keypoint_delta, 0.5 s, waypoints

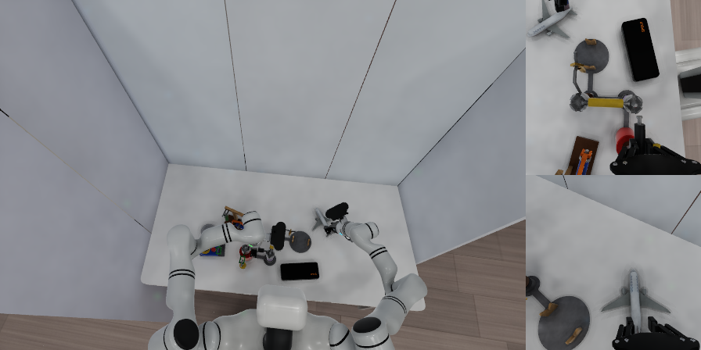R 286 1290 404, -17 92 35, 90 -1 44, 29. L -41 1196 280, 0 100 0, -16 0 -99, 16. Camera 1349, -1 89 46, 100 1 0

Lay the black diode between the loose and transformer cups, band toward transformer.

R500500500504500502496500498 L506516500501500515498500484
